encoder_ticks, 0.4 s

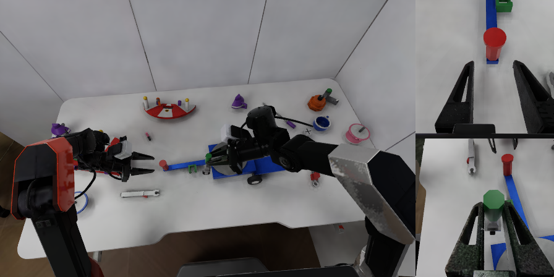R joints 33 116 -73 -7 48 -24, 328 31 140, 4 90 -44, 99 -9 -10, 15. L joints 7 132 -84 50 -66 101, 366 226 54, 3 -91 -41, -100 -3 0, 36. Camera 73 61 688, 51 -5 -86, -9 -100 0
2421,3367,1219,1965,2592,1777,15,2129,3550,1094,2621,1294,3199,36

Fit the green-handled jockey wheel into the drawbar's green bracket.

2470,3459,1219,1863,2598,1706,0,2129,3550,1094,2622,1294,3199,35
